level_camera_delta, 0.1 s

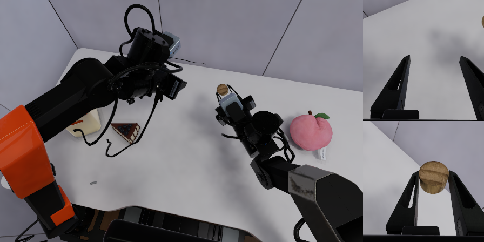R 121 497 344, -34 10 94, 82 -46 34, 30. L -17 440 349, 45 67 59, 80 0 -60, 59. Camera 668, 0 89 45, 100 0 0

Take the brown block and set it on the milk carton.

R476486496507483495470 L500500500500500500499
